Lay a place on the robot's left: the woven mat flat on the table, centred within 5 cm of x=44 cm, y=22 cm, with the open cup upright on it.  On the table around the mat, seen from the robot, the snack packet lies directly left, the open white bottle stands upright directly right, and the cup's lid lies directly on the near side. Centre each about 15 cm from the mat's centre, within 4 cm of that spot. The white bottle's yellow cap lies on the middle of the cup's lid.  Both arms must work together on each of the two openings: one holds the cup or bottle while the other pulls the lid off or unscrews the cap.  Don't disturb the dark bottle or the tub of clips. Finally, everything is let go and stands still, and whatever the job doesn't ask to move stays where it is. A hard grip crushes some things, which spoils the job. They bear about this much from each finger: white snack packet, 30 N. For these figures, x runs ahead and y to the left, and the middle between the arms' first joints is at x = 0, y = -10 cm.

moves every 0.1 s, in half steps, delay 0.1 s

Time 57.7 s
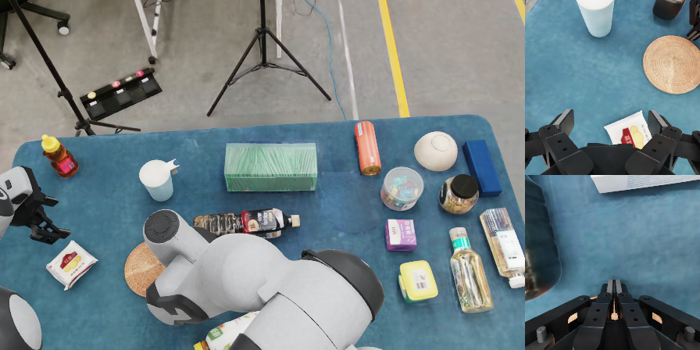C560 R445789349500600508495508400001e509650285 L375753367536591522551500414085e408632270

R435502508
R436504506
R440504506
R442504507
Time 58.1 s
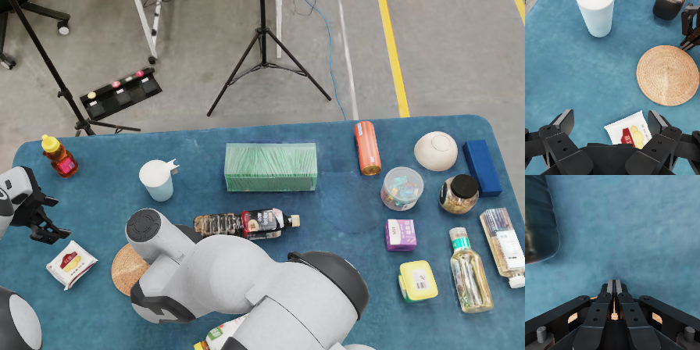C560 R436789350500600508495508401001e505654286 L375753367536591522551500414085e408632270

R456502505
R468502504
R480500503
R488500501
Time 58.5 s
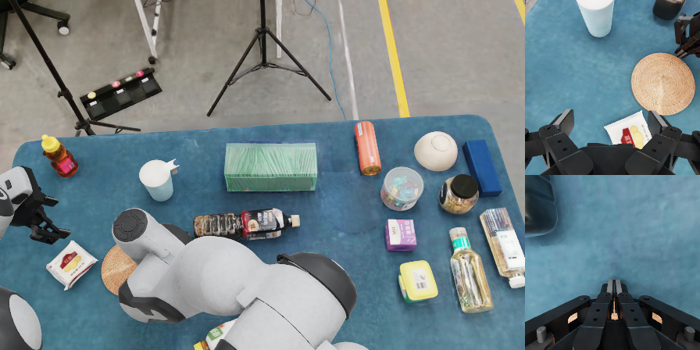C560 R431790351500600509495509401001e503657286 L375753367536591522551500414085e408632270

R490500501
R492500500
R492500500
R492500500
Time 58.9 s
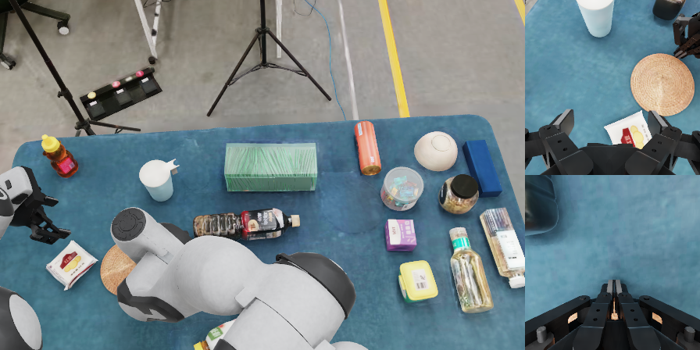C560 R430790351501600508495508400001e502657286 L375753367536591522551500414085e408632270

R494500500
R496500500
hold
hold
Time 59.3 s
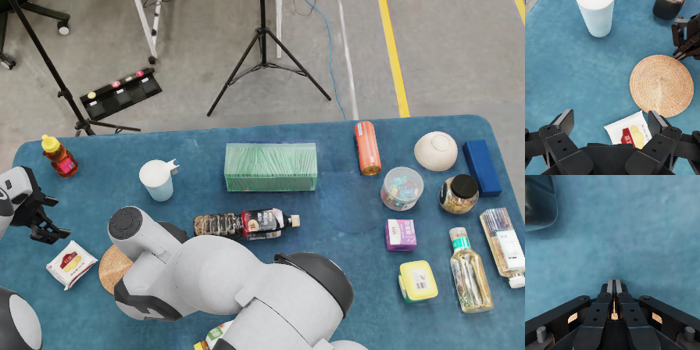C560 R429790351501600508495508400001e502658287 L375753367536591522551500414085e408632270

hold
hold
hold
hold
